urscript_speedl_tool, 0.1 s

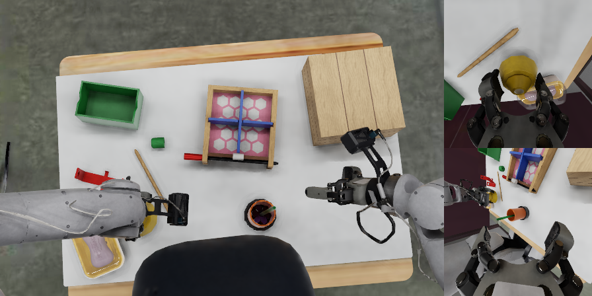R 204 1160 124, -71 67 20, 70 65 29, 117. L -190 1307 66, -1 100 0, -3 0 -100, 71. Camera 1345, 0 99 17, 100 0 0

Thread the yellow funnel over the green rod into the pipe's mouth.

speedl(in_tool([0.043, -0.074, 0.053, 0.34, 0.03, 0.05]), a=5) # right
rq_move(7) # right
speedl(in_tool([0.042, -0.012, -0.092, 0.10, 0.44, 0.00]), a=5) # left
rq_move(136) # left
